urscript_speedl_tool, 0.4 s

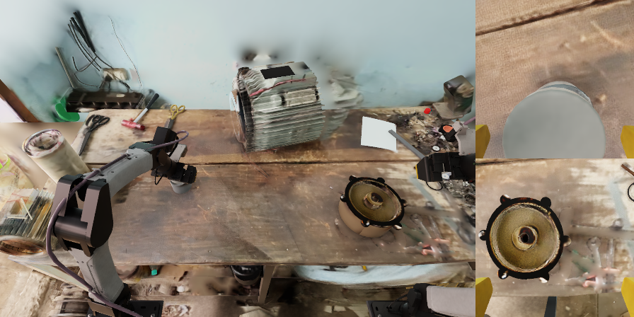R 506 519 380, -1 89 46, 100 3 -3, 94. L -236 735 547, 9 92 39, 97 0 -24, 94. Camera 820, -2 76 64, 100 2 0

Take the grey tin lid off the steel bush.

speedl(in_tool([0.000, 0.000, 0.000, 0.00, 0.00, 0.00]), a=5) # right
rq_move(0) # right
speedl(in_tool([-0.003, 0.001, 0.005, 0.01, -0.01, 0.00]), a=5) # left
rq_move(168) # left
